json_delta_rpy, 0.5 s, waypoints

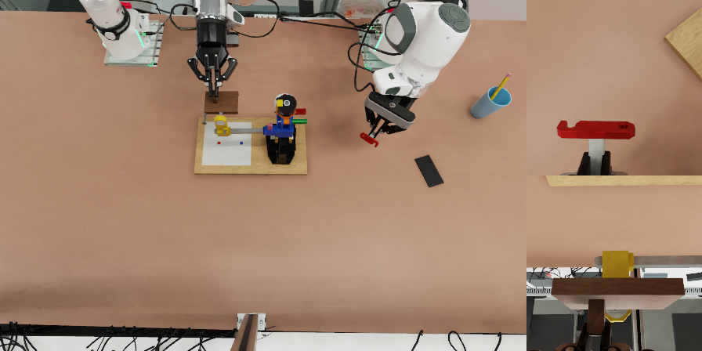R 389 -110 290, 87 2 -49, -1 100 2, 12. L 441 355 175, 23 -12 -97, -62 -78 -5, 12. Camera 840 27 936, -32 0 -95, -1 100 0

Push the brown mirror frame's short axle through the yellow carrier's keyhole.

{"right": {"position": {"x": 0.3, "y": -1.8, "z": -0.4}, "rotation": {"roll": 0.2, "pitch": 0.1, "yaw": -0.2}, "grip": 0.00}, "left": {"position": {"x": -0.5, "y": -2.7, "z": 2.8}, "rotation": {"roll": 0.4, "pitch": -0.6, "yaw": -3.5}, "grip": 0.00}}
